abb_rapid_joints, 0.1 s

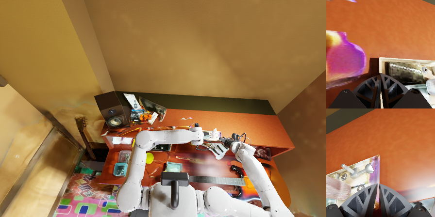R joints -3 17 6 -120 133 37 -31, 421 -389 286, 72 13 -68, -18 -91 -37, 4. L joints -7 -94 -2 -81 -157 -2 70, 460 -224 281, 50 -31 -80, -5 -94 34, 5. Camera -86 56 1251, 63 1 -78, 4 -100 2
T_ROB_R: MoveAbsJ [-2.7,16.9,6.2,-120.3,133.0,36.8,-30.7], vmax, fine, tool0;
T_ROB_R: g_MoveTo 4.2;
T_ROB_L: MoveAbsJ [-7.3,-93.7,-1.7,-80.7,-156.9,-2.1,70.5], vmax, fine, tool0;
T_ROB_L: g_MoveTo 4.8;

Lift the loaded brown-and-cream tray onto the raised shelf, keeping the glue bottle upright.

T_ROB_R: MoveAbsJ [-2.8,16.0,6.1,-119.6,132.9,36.6,-30.8], vmax, fine, tool0;
T_ROB_R: g_MoveTo 0.0;
T_ROB_L: MoveAbsJ [-7.3,-93.9,-1.7,-79.7,-156.6,-1.5,69.8], vmax, fine, tool0;
T_ROB_L: g_MoveTo 0.0;
